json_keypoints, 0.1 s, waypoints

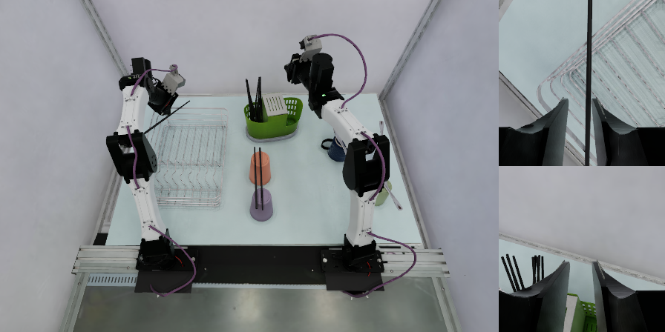R 612 -114 295, 92 38 -7, 38 -92 -10, 23. L 540 360 154, 51 -21 -83, -65 -73 -22, 25. Camera -188 7 960, 50 3 -86, 1 -100 -2
{"right": {"points": [501.9, -160.1, 303.5, 604.3, -94.2, 297.6, 620.7, -134.2, 293.3]}, "left": {"points": [479.0, 385.1, 253.7, 525.6, 343.5, 148.9, 554.8, 376.0, 158.5]}}

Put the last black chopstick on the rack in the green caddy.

{"right": {"points": [502.2, -160.8, 303.3, 604.2, -94.4, 297.4, 620.7, -133.9, 293.3]}, "left": {"points": [486.0, 382.5, 226.4, 526.2, 339.1, 119.5, 557.0, 372.3, 127.5]}}
